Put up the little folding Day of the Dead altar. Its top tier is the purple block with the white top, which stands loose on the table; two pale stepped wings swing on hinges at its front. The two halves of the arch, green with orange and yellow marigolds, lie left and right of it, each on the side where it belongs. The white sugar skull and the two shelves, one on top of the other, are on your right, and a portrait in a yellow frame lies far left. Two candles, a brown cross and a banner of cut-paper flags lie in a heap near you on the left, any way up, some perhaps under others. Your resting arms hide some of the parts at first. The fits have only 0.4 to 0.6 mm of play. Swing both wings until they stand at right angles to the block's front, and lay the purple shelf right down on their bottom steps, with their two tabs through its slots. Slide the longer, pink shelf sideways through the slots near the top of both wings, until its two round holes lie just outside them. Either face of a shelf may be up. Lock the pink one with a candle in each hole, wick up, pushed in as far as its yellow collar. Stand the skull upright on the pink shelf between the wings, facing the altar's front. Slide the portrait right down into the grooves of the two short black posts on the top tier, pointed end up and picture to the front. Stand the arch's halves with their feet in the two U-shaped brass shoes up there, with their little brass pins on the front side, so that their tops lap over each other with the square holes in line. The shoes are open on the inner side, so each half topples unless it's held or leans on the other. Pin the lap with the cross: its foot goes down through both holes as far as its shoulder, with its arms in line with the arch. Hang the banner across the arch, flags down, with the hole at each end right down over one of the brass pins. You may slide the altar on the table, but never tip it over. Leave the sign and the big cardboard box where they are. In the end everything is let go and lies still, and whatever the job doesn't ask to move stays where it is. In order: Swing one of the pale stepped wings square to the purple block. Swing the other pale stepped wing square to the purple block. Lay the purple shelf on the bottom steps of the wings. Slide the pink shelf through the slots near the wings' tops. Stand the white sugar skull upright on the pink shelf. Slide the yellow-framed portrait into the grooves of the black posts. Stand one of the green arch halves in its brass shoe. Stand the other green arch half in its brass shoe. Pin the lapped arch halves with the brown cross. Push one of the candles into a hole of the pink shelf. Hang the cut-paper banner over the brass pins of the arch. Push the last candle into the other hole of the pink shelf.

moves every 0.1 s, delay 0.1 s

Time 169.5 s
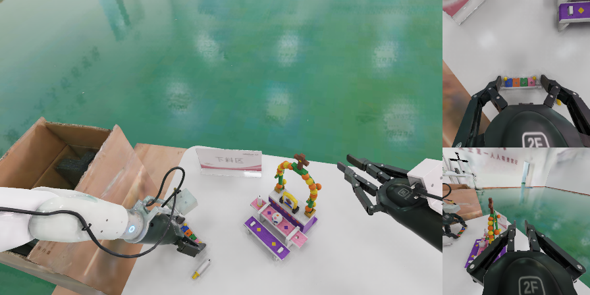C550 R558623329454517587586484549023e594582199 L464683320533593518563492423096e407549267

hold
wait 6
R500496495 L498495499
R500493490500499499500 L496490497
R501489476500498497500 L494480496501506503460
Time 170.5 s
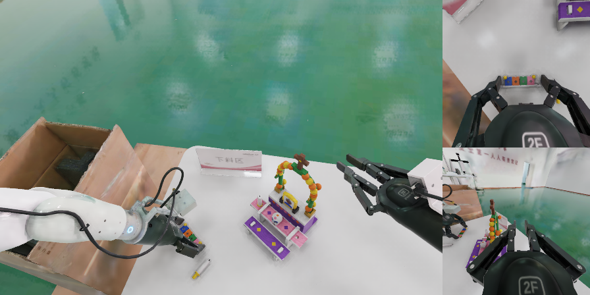C550 R557622328453517587585484549023e596582196 L463683319533593517563492423096e406548267

R500484465500498495500 L492473495502512505460
R491494455500497492500 L496479499503522508470
R483505451501496490500 L498490499502529511489
R473524459501495490500 L505494498501530511500
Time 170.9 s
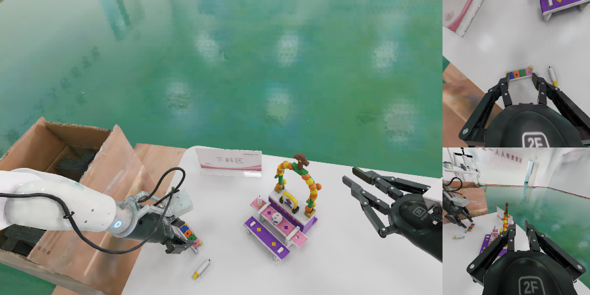C550 R554617313451520585582477553023e603579181 L460676317527595512543500410058e405542267

R470537471500496490500 L507493499501531511500
R467546487500496493500 L506493499501532511500
R467549499500496495500 L507493499501532511500
R472546506500498496500 L506493498500532510500
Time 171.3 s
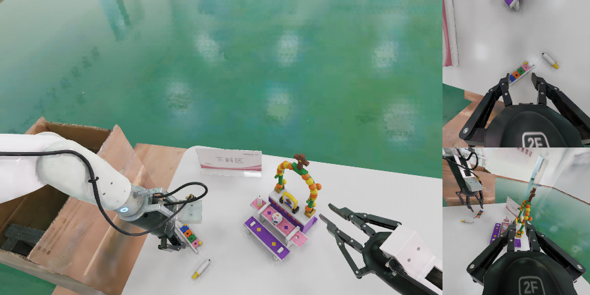C550 R542633304449526582575466557023e599584175 L461673317514599504497505400057e414541272

R474540507500498497500 L506493498500532510500
R483527505 L506493498499531510500
R490515505500499499500 L506493498499533510500
R497505504 L506493499499529508500
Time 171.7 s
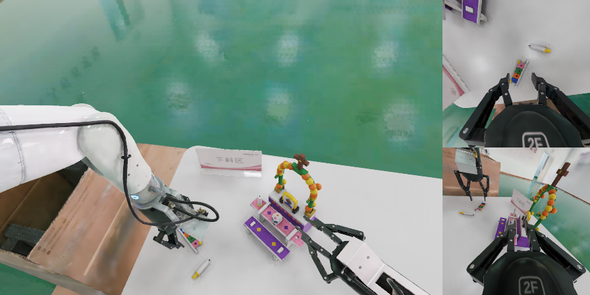C550 R533647306448528581572464559023e590591181 L463671316500600500451500413057e426540277

R499501502 L506493499499525507500
L504495500500517505500
L504496501500511504500
L500498501500505502500
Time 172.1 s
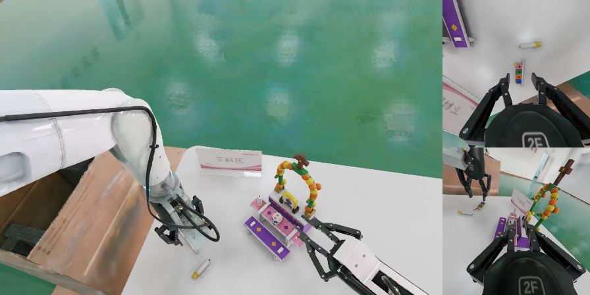C550 R533648307448528581572463559023e589592182 L465669315491600500426493433057e436540279

L501498502e499503499
L500499502
hold
hold
